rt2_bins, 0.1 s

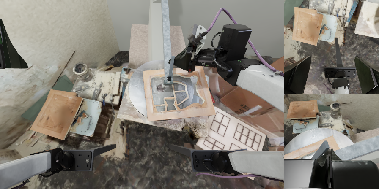R 377 -116 166, 29 92 -27, 95 -31 -3, 0. L 273 356 320, 48 1 -88, -1 -100 -2, 87. Camera 90 0 611, 32 0 -95, 0 -100 0

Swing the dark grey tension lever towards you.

0 116 128 132 129 127 128 255 128 128 128 128 128 128 0
